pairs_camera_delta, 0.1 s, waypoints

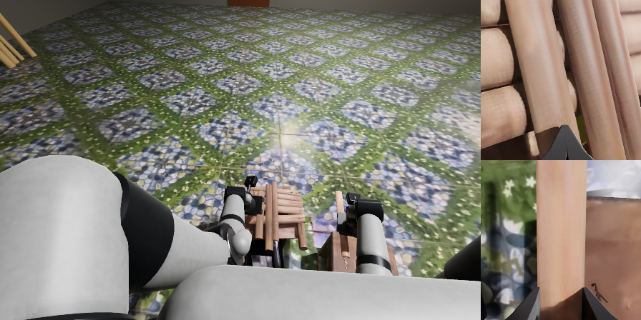R 378 253 788, 6 45 89, 97 17 -15, 24. L 77 193 865, 51 32 80, 86 -7 -51, 0. Base. Camera 1088, 2 -71 -71

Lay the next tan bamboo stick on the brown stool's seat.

R: position x=+10 y=+10 z=-4 rotation rx=-0.7 ry=+0.9 rz=+0.1 grip=-24 | L: rotation rx=+0.2 ry=+0.3 rz=-0.1 | base forward=+0 left=+0 turn_left=+0.0
